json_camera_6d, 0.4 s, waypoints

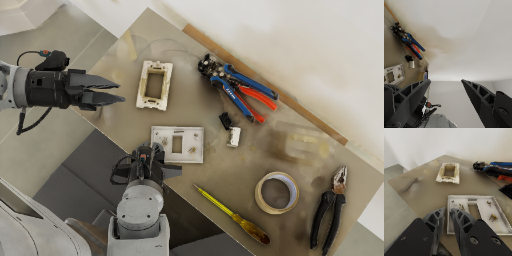R -96 46 1106, 1 -57 82, 100 2 0, 15. L -146 -66 919, 100 5 -1, 0 -26 -97, 67. Camera 1105, 0 -26 -97
{"right": {"position": [-0.096, 0.046, 1.106], "rotation": [0.017, -0.820, -0.572, 1.000, 0.022, -0.003], "gripper": 0.015}, "left": {"position": [-0.146, -0.066, 0.919], "rotation": [0.053, -0.965, 0.259, 0.004, -0.259, -0.966], "gripper": 0.067}}

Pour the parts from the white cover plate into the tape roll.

{"right": {"position": [-0.095, 0.041, 1.116], "rotation": [0.025, -0.824, -0.565, 1.000, 0.031, 0.000], "gripper": 0.014}, "left": {"position": [-0.146, -0.066, 0.919], "rotation": [0.052, -0.965, 0.257, 0.005, -0.257, -0.966], "gripper": 0.068}}
